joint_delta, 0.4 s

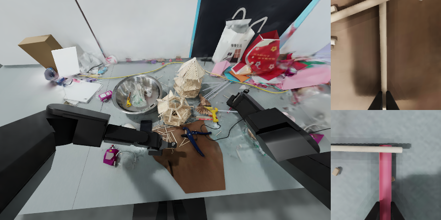R joints -31 24 23 -41 -51 -35 42, 606 -447 13, 27 -26 -93, -68 -73 1, 9. L joints 44 -26 -112 95 37 0 -57, 325 72 15, 0 -7 -100, -100 4 -1, 3. Torso joints 0. Base. Camera 217 25 650, 49 1 -87, 0 -100 -1

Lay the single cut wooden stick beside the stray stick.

R443454452569471415484492 L481502487525478540472497 B500500500
